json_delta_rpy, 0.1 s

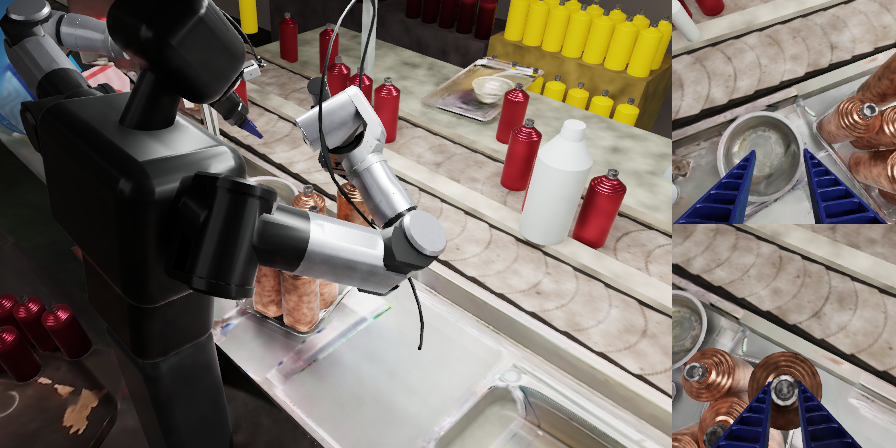R 437 -32 211, 55 33 -77, 51 -86 0, 24. L 381 236 246, 61 -21 -76, -34 -94 -1, 46. Camera -305 -714 873, 56 56 -62, 71 -70 1

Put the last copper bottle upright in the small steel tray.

{"right": {"position": {"x": 0.8, "y": -1.2, "z": 0.8}, "grip": 0.00}, "left": {"grip": 0.46}}
